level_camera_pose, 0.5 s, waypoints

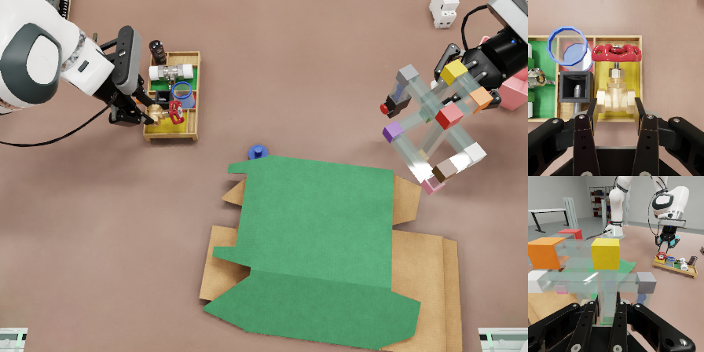R 300 633 413, -80 44 -42, -47 -1 88, 24. L -233 760 471, 42 91 2, 3 0 -100, 41. Camera 834, 1 92 40, 100 -1 0
R575658353420544458453499588024 L442690368542591502503500400041

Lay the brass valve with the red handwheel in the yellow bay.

R575658353420544458453499588000 L441693367542591501503500400001
